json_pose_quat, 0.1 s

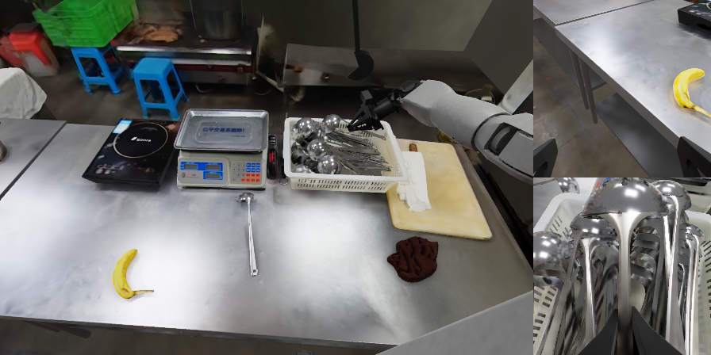R 466 -751 197, 52 60 -60, 78 -63 5, 9. L 447 245 174, 93 0 -37, 0 -100 0, 89. Base. Head -47 50. Camera 184 -5 793, 44 -48 -76, -73 -68 1
{"right": {"position": [0.466, -0.751, 0.197], "rotation": [0.173, -0.803, -0.395, -0.412], "gripper": 0.009}, "left": {"position": [0.447, 0.245, 0.174], "rotation": [0.001, 0.827, -0.001, 0.563], "gripper": 0.089}, "base": [0.000, 0.000, 0.000], "head": [-0.816, 0.873]}

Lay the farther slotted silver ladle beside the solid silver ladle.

{"right": {"position": [0.464, -0.751, 0.211], "rotation": [0.163, -0.811, -0.391, -0.403], "gripper": 0.000}}
